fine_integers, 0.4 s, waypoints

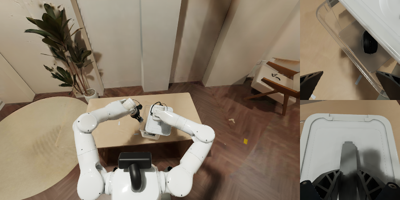R 526 -164 234, 47 -14 -87, -22 -97 4, 24. L 531 27 216, 25 -23 -94, -78 -62 -6, 85. Camera -129 -52 1206, 65 -2 -76, -1 -100 2
52627,-16401,23386,29310,-3109,7689,2427,53083,2702,21596,26928,-13242,5078,8469

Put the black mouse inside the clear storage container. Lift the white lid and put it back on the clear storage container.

55465,-10578,22602,29333,-3141,7662,781,52619,10210,21687,27583,-12199,5171,8540
